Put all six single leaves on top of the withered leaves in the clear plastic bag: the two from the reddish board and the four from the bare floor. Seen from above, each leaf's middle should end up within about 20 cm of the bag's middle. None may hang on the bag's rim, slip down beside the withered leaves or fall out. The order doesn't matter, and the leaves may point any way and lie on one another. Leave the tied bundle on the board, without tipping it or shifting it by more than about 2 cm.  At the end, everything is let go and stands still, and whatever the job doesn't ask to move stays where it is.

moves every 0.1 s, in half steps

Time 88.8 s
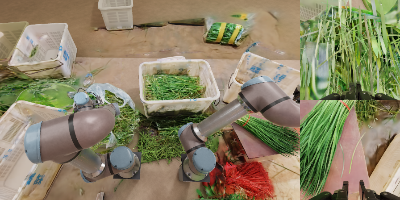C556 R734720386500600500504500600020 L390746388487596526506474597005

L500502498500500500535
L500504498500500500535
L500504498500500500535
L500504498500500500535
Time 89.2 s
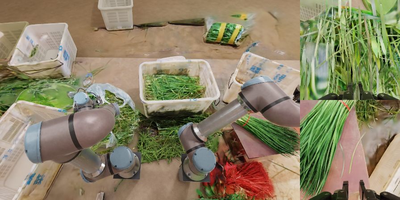C556 R734720386500600500504500600020 L390746388487596526505474596018

L500504498500500500529
L500504498500500500513
hold
hold
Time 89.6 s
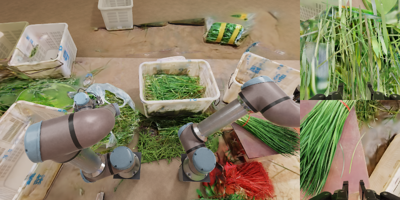C556 R734720386500600500504500600020 L390746388487596526505474596039

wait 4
L488498497500494498500
L455490486498478494500
L409480463493452489500
L354466432491422483500
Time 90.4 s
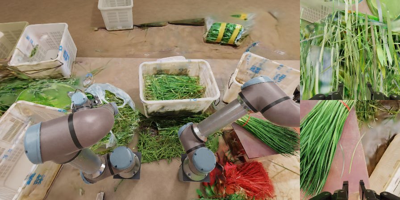C556 R734720386500600500504500600020 L385746386486596524497475597039

L307450391488394477500
L273434346486370473500
L317444368490394479500
L314432332490386477500
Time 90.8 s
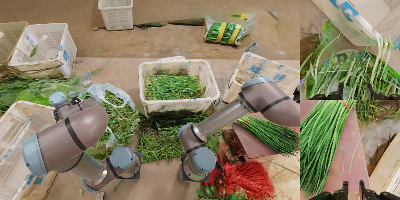C556 R734720386500600500504500600020 L361740372487598513451483586039

L322424304490380475500
L362438337492404481500
L366428312492398479500
L386426305492400479500
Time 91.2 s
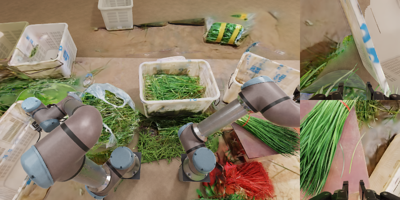C556 R734720386500600500504500600020 L342732351493600505418491557039

L400428305492404481500
L424438336495422484500
L453456385495446488500
L474474430498468494500
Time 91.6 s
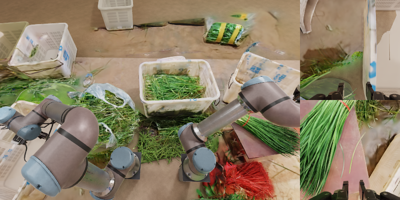C556 R734720386500600500504500600020 L332724331499600500404499527039

L487486465498482496500
L493492483500492498500
L497496492
L498496496
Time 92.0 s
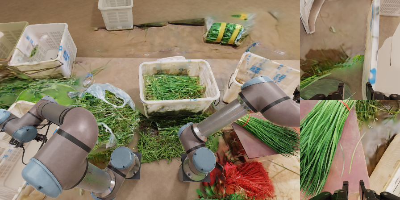C556 R734720386500600500504500600020 L331723327500600500402500521039

hold
hold
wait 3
R498516502500502500500
R495556506500510500500
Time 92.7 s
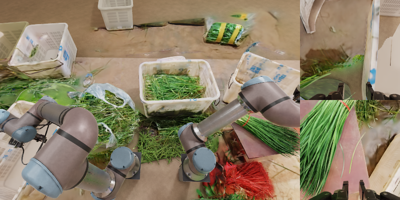C556 R734721386500600500504500600020 L331723327500600500402500521039

R485612513500520500500
R469674519500530500500
R449722520500538500500
R429748518500542500500
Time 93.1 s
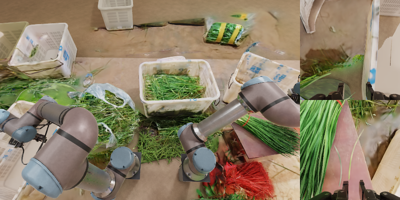C556 R731739388500600500515500599020 L331723327500600500402500521039

R439698513500534500500
R428690508500534502500
R428666504500530502500
R436636501500526502500
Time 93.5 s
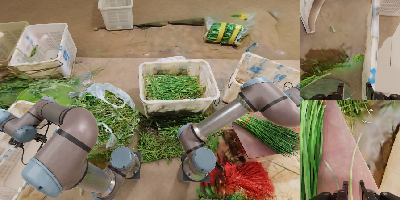C556 R723762389500600500529500596020 L331723327500600500402500521039

R452596500500518500500
R468560501500512500500
R482532499
R490518501
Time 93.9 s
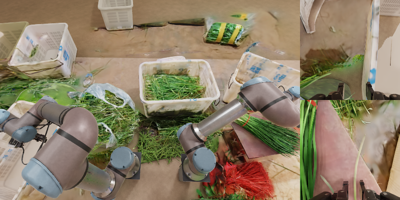C556 R718771389500600500535500594020 L331723327500600500402500521039

R496510500
R498506500
R498504500
hold
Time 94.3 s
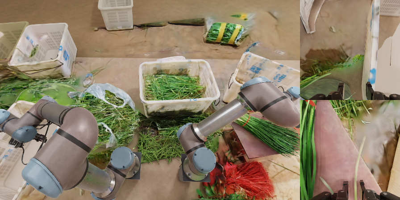C556 R718772389500600500536500593020 L331723327500600500402500521039

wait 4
R502504504
R502508506
R503512508
R505510508
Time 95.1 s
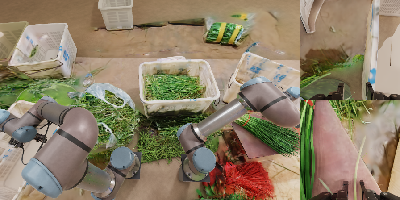C556 R718773390500600500535500594020 L331723327500600500402500521039

R504510506
R504510504
R504512502
R502512502
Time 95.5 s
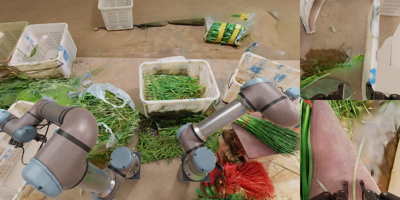C556 R718775390500600500535500594020 L331723327500600500402500521039

R502512502
R502510502
R502510500
R502508500
